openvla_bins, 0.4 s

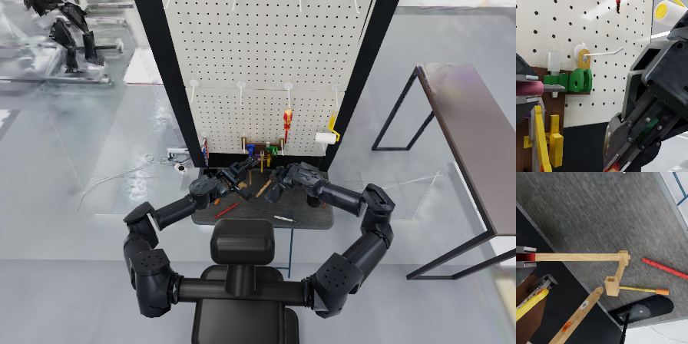R 73 26 1304, -31 6 95, -76 -62 -21, 8. L -18 -52 1276, 73 -56 39, 2 59 81, 15. Camera 1369, 1 -55 -83

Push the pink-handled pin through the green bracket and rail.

129 127 132 136 147 91 0 140 111 135 136 124 131 0
